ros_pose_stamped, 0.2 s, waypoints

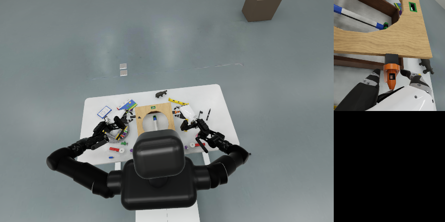R 468 -125 93, 33 70 -63, 85 6 52, 37, tips -3 139 201, -2 178 211, -19 118 166, -41 123 160, -62 131 156. L 444 169 122, 16 -79 -60, 98 3 22, 30, tips 13 118 202, 14 168 216, 27 115 170, 49 119 164, 70 124 158. Camera -108 -35 1151, 49 -3 -87, -8 -100 -1
right_pose: {position: {x: 0.4682, y: -0.1248, z: 0.0930}, orientation: {x: -0.541, y: -0.722, z: -0.423, w: 0.087}}
right_gripper: {position: 0.0371}
right_thumb: {thumb_x: -0.0033, thumb_y: 0.1385, thumb_z: 0.2006}
right_index: {index_x: -0.0019, index_y: 0.1775, index_z: 0.2112}
right_middle: {middle_x: -0.0195, middle_y: 0.1180, middle_z: 0.1661}
right_ring: {ring_x: -0.0412, ring_y: 0.1234, ring_z: 0.1602}
right_little: {little_x: -0.0624, little_y: 0.1310, little_z: 0.1561}
left_pose: {position: {x: 0.4436, y: 0.1693, z: 0.1219}, orientation: {x: 0.655, y: 0.608, z: -0.234, w: 0.383}}
left_gripper: {position: 0.0301}
left_thumb: {thumb_x: 0.0132, thumb_y: 0.1183, thumb_z: 0.2015}
left_index: {index_x: 0.0142, index_y: 0.1681, index_z: 0.2157}
left_middle: {middle_x: 0.0268, middle_y: 0.1154, middle_z: 0.1698}
left_ring: {ring_x: 0.0487, ring_y: 0.1194, ring_z: 0.1637}
left_little: {little_x: 0.0702, little_y: 0.1245, little_z: 0.1578}

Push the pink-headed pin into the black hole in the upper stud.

right_pose: {position: {x: 0.4692, y: -0.1248, z: 0.0928}, orientation: {x: -0.541, y: -0.722, z: -0.422, w: 0.086}}
right_gripper: {position: 0.0424}
right_thumb: {thumb_x: -0.0033, thumb_y: 0.1390, thumb_z: 0.2003}
left_pose: {position: {x: 0.4441, y: 0.1712, z: 0.1205}, orientation: {x: 0.655, y: 0.608, z: -0.235, w: 0.382}}
left_gripper: {position: 0.0360}
left_thumb: {thumb_x: 0.0132, thumb_y: 0.1187, thumb_z: 0.2014}
